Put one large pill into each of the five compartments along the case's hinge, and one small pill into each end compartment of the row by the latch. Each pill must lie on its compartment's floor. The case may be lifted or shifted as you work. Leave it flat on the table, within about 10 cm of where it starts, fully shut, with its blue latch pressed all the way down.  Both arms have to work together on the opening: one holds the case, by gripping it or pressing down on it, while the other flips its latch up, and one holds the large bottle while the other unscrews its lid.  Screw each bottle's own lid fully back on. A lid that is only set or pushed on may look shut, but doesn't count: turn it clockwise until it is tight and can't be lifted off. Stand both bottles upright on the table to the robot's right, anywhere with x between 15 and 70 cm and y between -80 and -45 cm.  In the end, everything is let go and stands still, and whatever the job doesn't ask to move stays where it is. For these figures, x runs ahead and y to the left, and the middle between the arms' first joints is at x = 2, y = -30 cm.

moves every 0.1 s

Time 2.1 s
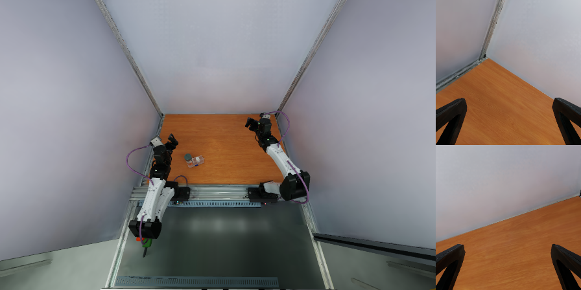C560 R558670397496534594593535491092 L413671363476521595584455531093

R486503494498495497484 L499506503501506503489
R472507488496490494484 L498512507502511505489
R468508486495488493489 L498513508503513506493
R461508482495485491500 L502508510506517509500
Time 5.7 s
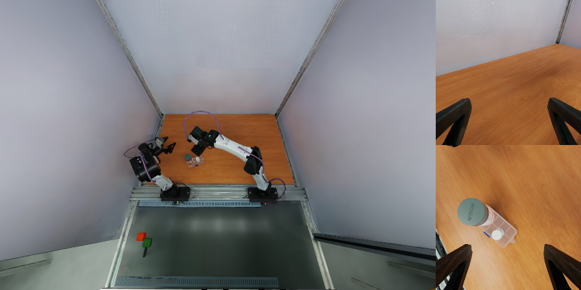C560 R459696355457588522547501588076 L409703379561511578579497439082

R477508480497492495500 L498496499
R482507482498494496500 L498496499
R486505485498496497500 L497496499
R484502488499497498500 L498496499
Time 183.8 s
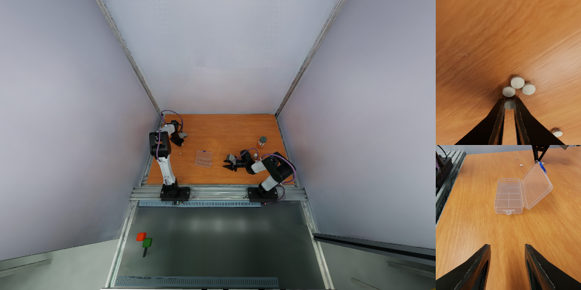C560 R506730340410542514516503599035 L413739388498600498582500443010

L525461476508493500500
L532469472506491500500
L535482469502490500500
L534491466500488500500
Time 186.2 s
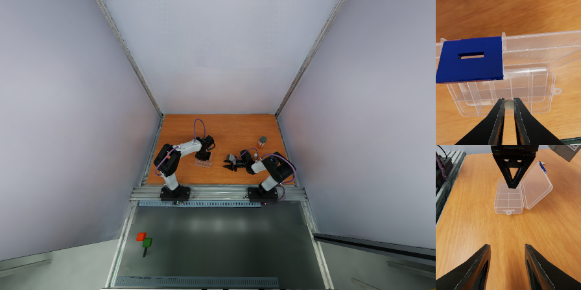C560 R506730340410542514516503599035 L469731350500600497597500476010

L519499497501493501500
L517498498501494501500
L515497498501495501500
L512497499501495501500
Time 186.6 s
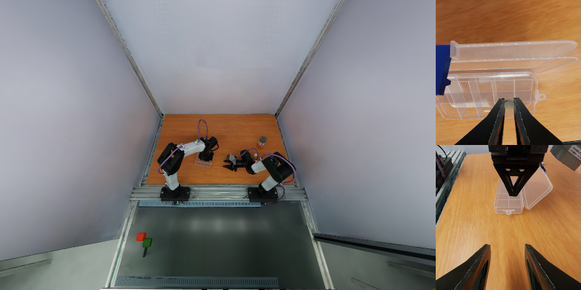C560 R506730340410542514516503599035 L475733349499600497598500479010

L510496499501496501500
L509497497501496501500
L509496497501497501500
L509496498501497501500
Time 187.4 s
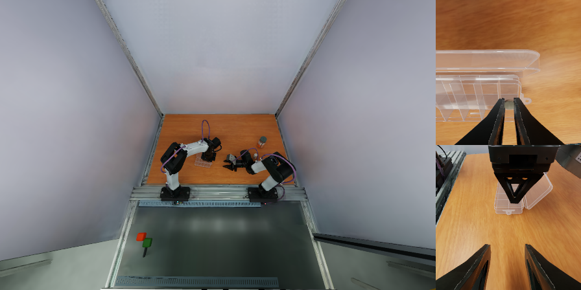C560 R506730340410542514516503599035 L479733349499600497598500482010

L500495499
L500495499
L500495499
L500495499
L500495499
L500495499
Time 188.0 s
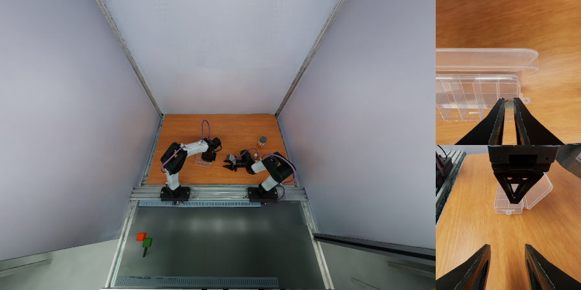C560 R506730340410542514516503599035 L479733349499600497599500483010

L500495500
L499496500
L499496501
L499496501
L499496501
L499496501
L499496501
L500496501
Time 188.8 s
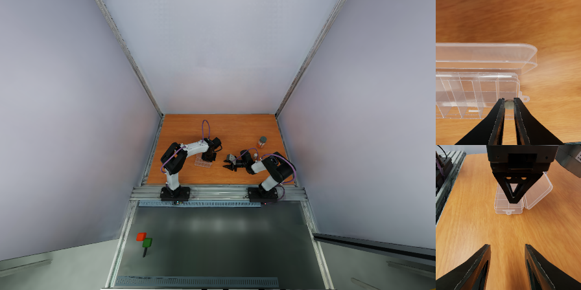C560 R506730340410542514516503599035 L479733348499600496599500483010

L500497501
L500497502
L500497501
L500497502
L500497502
L499497502
L499497501
L499497501
L499497501
L499497501
L499497501
L499497501
L500497501
hold
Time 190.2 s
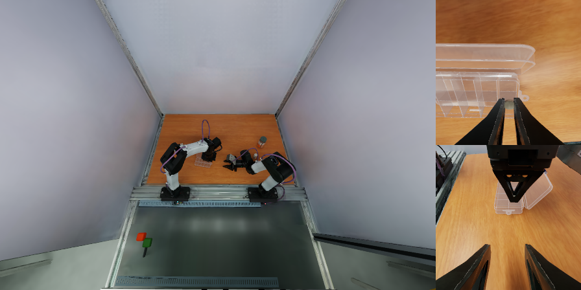C560 R506730340410542514516503599035 L479732349499600497599500483010

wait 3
L499504500499501501500
L499508500
L499511501498501502500
L499515501497502503500
L498515500496502503500
L498514500497502503500
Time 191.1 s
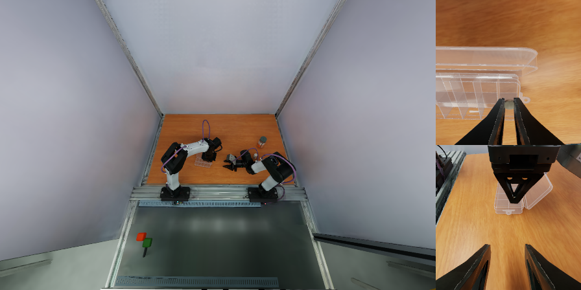C560 R506730340410542514516503599035 L479733349498600496599502483010

L498510500497502502515
L500508500498502502515
L500508500498502502511
L500509499498502502500
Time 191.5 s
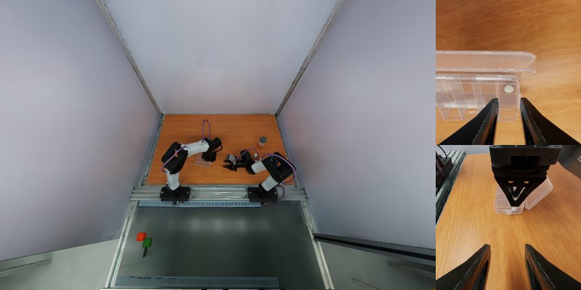C560 R506730340410542514516503599035 L480733349498600497599501483024

L498510499498502502500
L497510499498502502500
L483499502500496500500
L468487504502491497500
L455488505502486498500
L448491509501482499500
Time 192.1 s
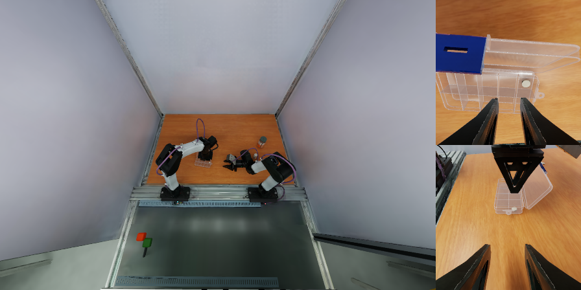C560 R506730340410542514516503599035 L472729351501600499600499492024

L450501508499482500500
L465510501496488502500
L464512499496488502500
L463508502497487501500
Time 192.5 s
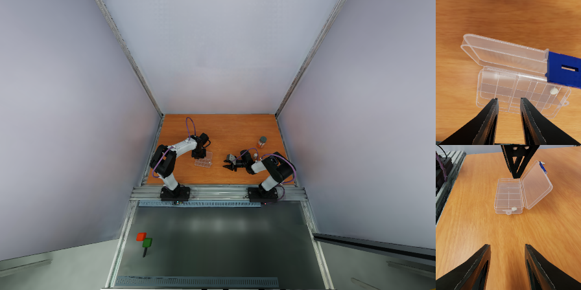C560 R506730340410542514516503599035 L461729353500600499600500506024

L454507504497483501500
L451506512498481501500
L455507516498482501500
L458508518498483501500
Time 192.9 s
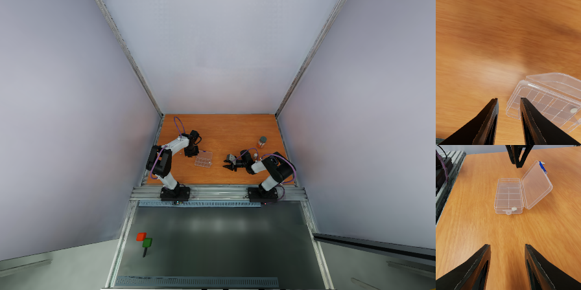C560 R506730340410542514516503599035 L447728358500600499597500526024

L463508524499483500500
L467509531500484500500
L470509537501484500500
L478509530501488500500
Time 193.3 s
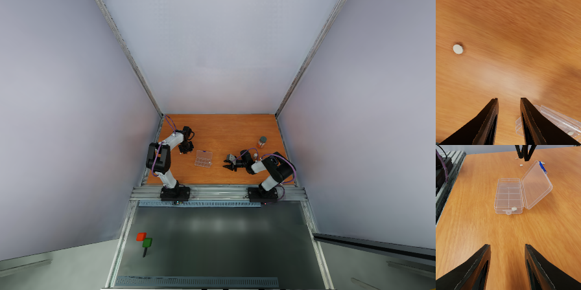C560 R506730340410542514516503599035 L437728367500600500591500542024

L478509531501487500500
L476509533501486499500
L472509539502484499500
L475510530501486499500
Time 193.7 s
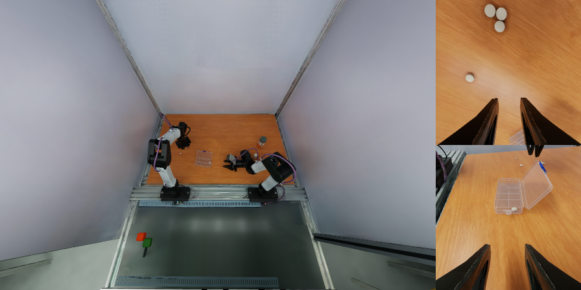C560 R506730340410542514516503599035 L430728377500600503584498553024

L478513527500488499500
L481514525499489499500
L481516526499490499500
L481516521498490499500
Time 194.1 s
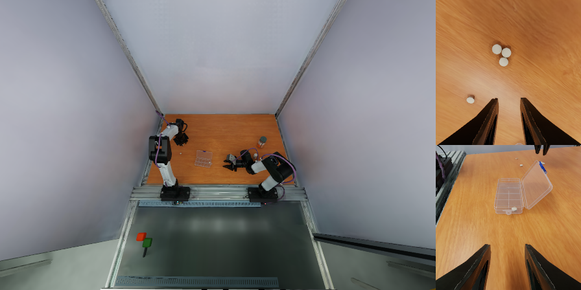C560 R506730340410542514516503599035 L425730386500600505579497562024

L484515514498492499500
L489517509497495499500
L492519505496497500500
L494521503495498499500
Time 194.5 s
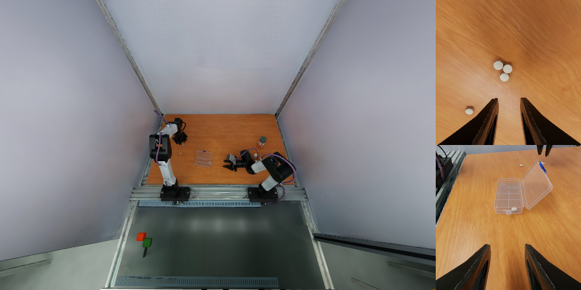C560 R506730340410542514516503599035 L423732389500600505576497565024

L494521502495498499500
L493520502495498499500
L493519502496498500500
L493519502496498500500
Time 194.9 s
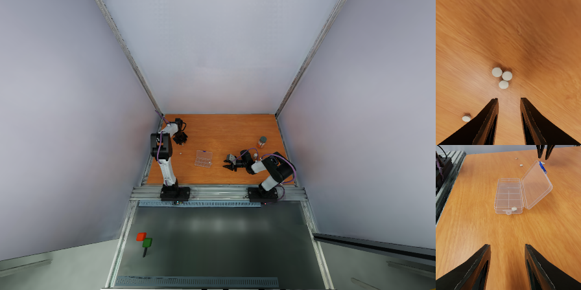C560 R506730340410542514516503599035 L422735390500600502576499565024

L494516500496499499500
L494514501497499499500
L494511500
L495511499
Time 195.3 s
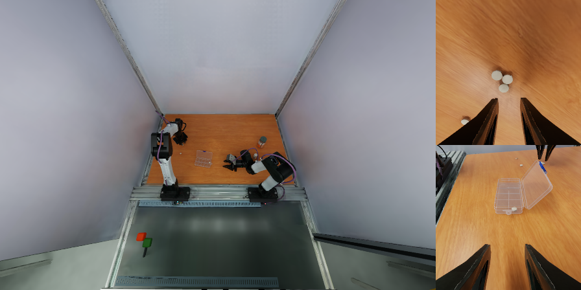C560 R506730340410542514516503599035 L422736390500600501576499565024

L495511499
L495511499
L495511499
L495511499
L496511499
L496510499
L499507499
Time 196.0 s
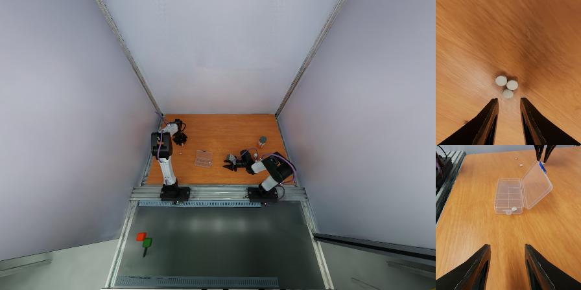C560 R506730340410542514516503599035 L421738390500600499575500566024

L500503500
L501503500
L501503500
L501503500
L501503500
L501503500
L501503500
L501502500
L500502500
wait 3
L499504501499500500500
L498508500
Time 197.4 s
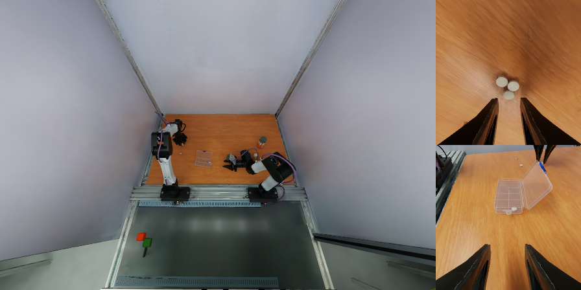C560 R506730340410542514516503599035 L420738390500600499575501566024

L498510501498500500500
L499509501
L499505502
L500502503
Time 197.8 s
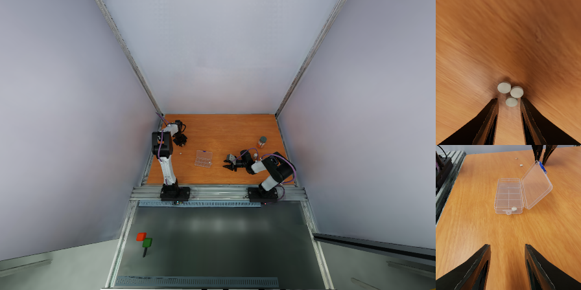C560 R506730340410542514516503599035 L420741389500600496575502567024

L500502503500501500495
L500502503500501500495
L500502503500501500494
L500502501500500501494
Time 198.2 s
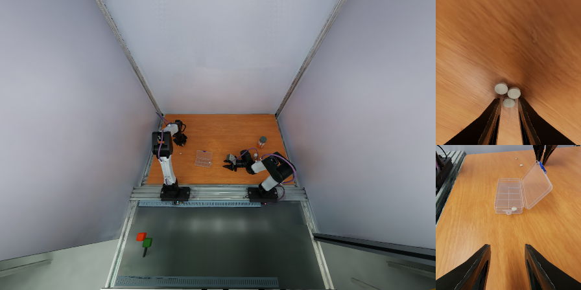C560 R506730340410542514516503599035 L420741390501600497575501566018

L499502501500500501494
L499502500500500501494
L499502500500500501495
L499502500500500501495
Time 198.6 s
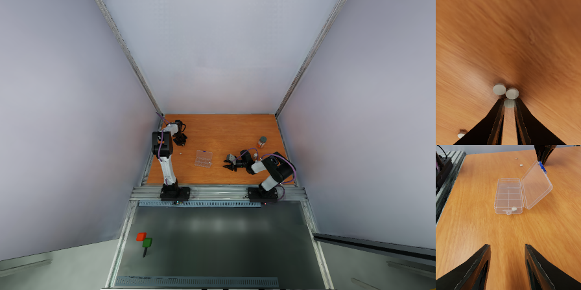C560 R506730340410542514516503599035 L421741390502600497575501566011

L499502499499500501495
L499502499499500501495
L499502499499500501495
L499502499499500501495
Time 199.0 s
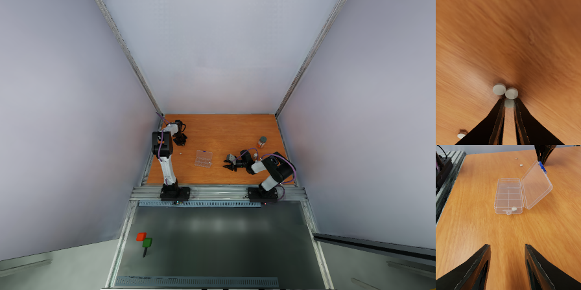C560 R506730340410542514516503599035 L421741390502600497575501566010

L500483497504501501507
L502464495509502502500
L510461483508508501500
L519460474508515501500
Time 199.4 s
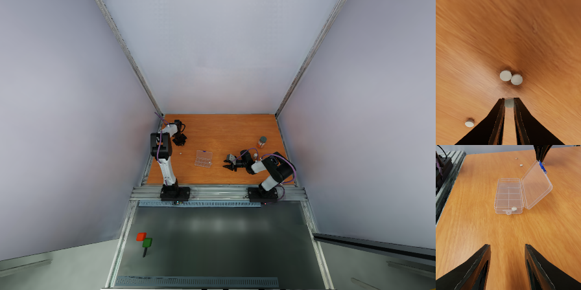C560 R506730340410542514516503599035 L421736387501600500576499565010

L522470475506517501500
L527485469502520502500
L529494466499521502500
L525496468499519502500
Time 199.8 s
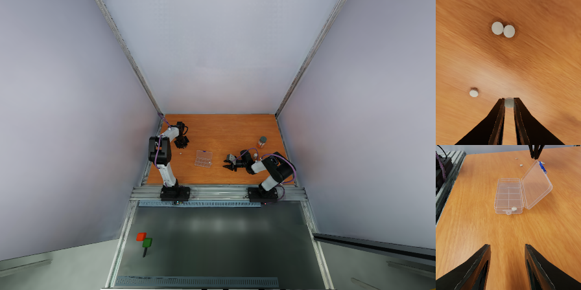C560 R506730340410542514516503599035 L427732379501600500585499553010

L525493469500520501500
L525492468501520501500
L523493469501519501500
L525493468501520501500
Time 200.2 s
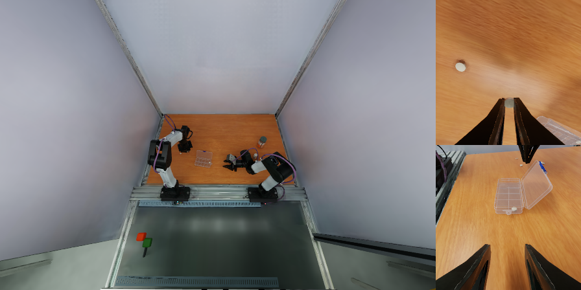C560 R506730340410542514516503599035 L435732368501600497594500534010

L527494467500521501500
L523495470500518501500
L528495471500518501500
L532495473501518501500
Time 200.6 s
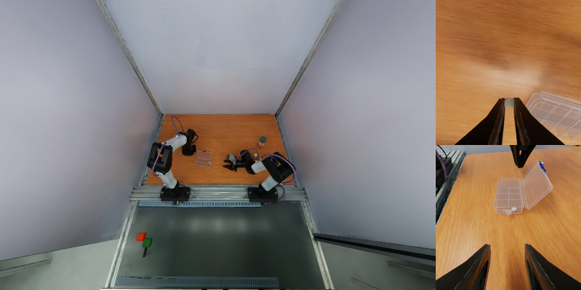C560 R506730340410542514516503599035 L444731360500600496599501516010

L534495473501518501500
L539495477501518500500
L539495482501516500500
L539495486502514500500
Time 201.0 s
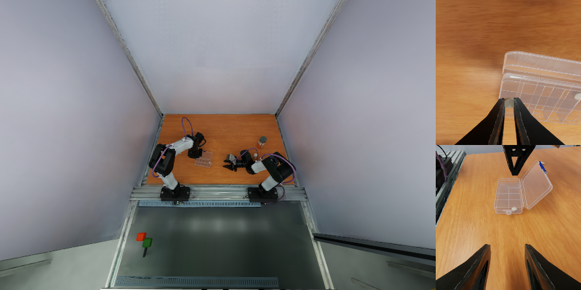C560 R506730340410542514516503599035 L456731354499600496600501497010

L531495490502510500500
L528497494501507500500
L523500496500504501500
L521501496500503501500
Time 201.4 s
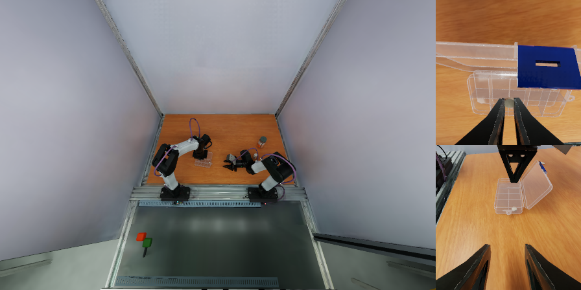C560 R506730340410542514516503599035 L464731352499600496599500487010

L519501495
L516499495501502500500
L513498497501501500500
L512498498
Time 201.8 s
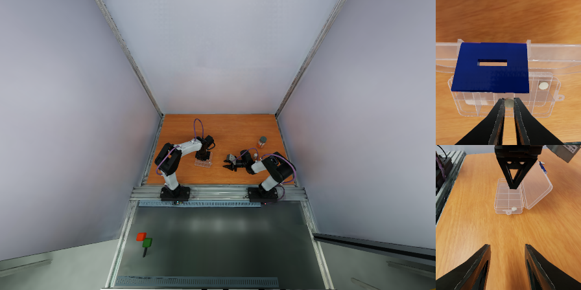C560 R506730340410542514516503599035 L469732351499600496599501484010

L512499498501501500500
L512499497
L512499497500501501500
L510498498
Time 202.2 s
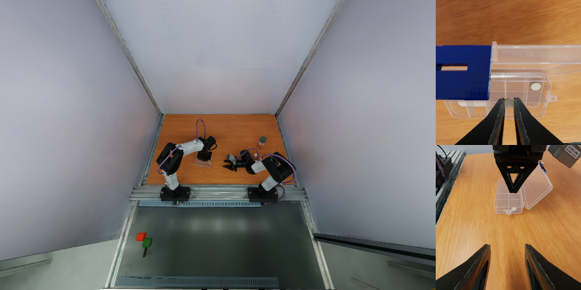C560 R506730340410542514516503599035 L471733350498600495598501482010

L507497499
L503497498
L502496498
L502496498
L502496498
L502496498
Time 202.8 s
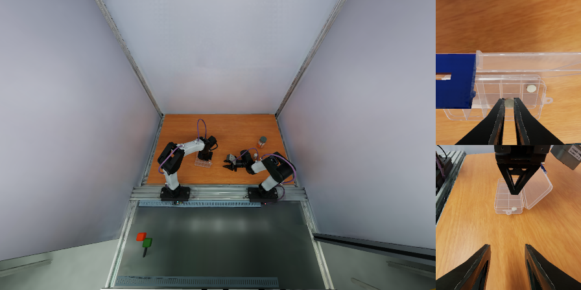C560 R506730340410542514516503599035 L472733351498600496598501481010

L502496498
L502497498
L501497499
L500497500
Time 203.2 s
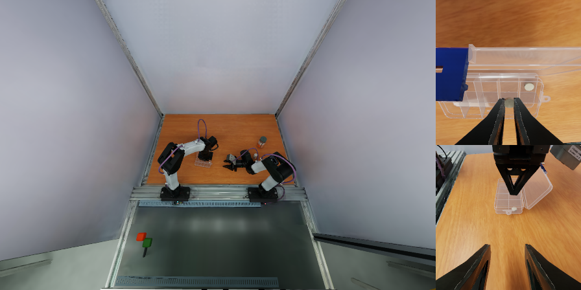C560 R506730340410542514516503599035 L473733350498600495598501482010

L499498500
L499498500
L500498501
L500498500
L499498500
L499498500
L499498500
L499498500
L499498500
L500498500
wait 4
L500502500
L500505501499500501500
L500509501498500502500
L500512500497500502500
L500512501497500502500
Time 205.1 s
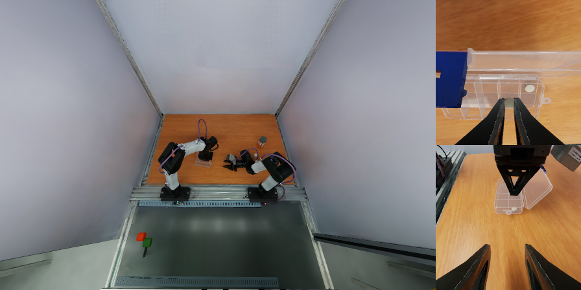C560 R506730340410542514516503599035 L473734350497600495598502482010

L500510500498500502500
L500507501499500501515
L500505501499500501515
L501505501499500500512
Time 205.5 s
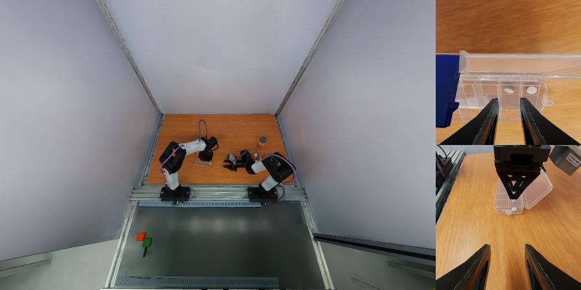C560 R506730340410542514516503599035 L473734350496600494598503482024

L501505501
L500505501
L500505501
L490494503502505498500
L480483505504510495500
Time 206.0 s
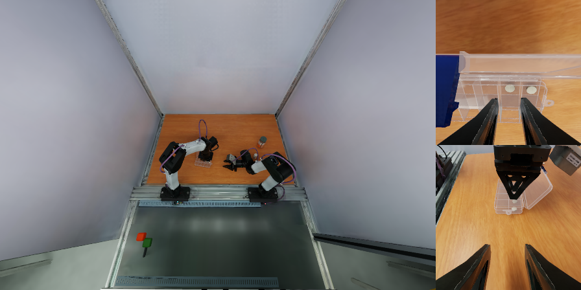C560 R506730340410542514516503599035 L472734350496600495598503481025

L466483506504517496500
L454488508502522497500
L462498505500520499500
L460507502497524501500
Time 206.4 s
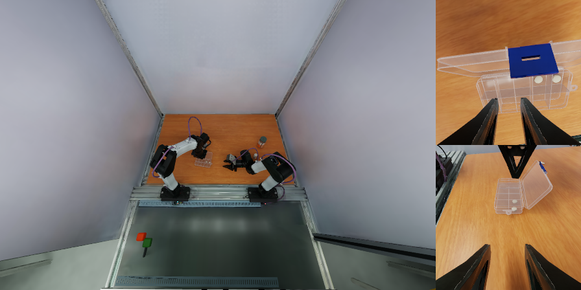C560 R506730340410542514516503599035 L461728354500600499595500468025

L459508500497526502500
L464506501498523501500
L463503506499524500500
L463503509499526500500
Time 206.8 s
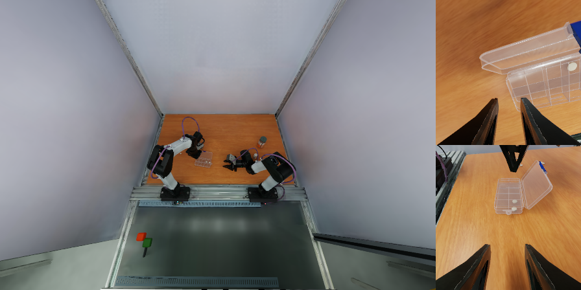C560 R506730340410542514516503599035 L451729356498600498587500451025

L466504509498523500500
L465505515499522501500
L469505521500523501500
L468505529501523501500
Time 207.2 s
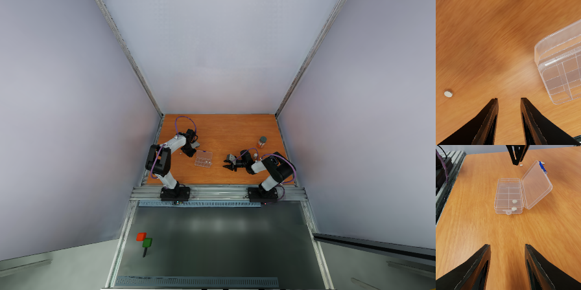C560 R506730340410542514516503599035 L440729361498600499578501437025

L477505524501518500500
L477506526501518500500
L477506529501519500500
L472506537502520500500
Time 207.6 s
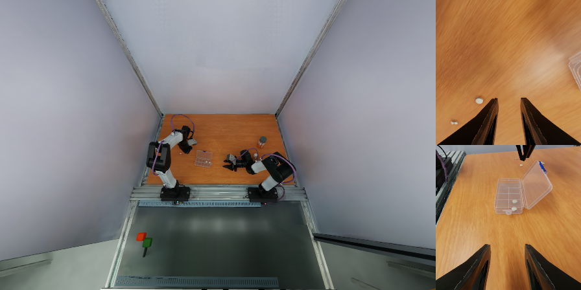C560 R506730340410542514516503599035 L433729369497600501568503427025

L476506529502516500500
L476506528502517500500
L476506530502518499500
L471506538502520499500
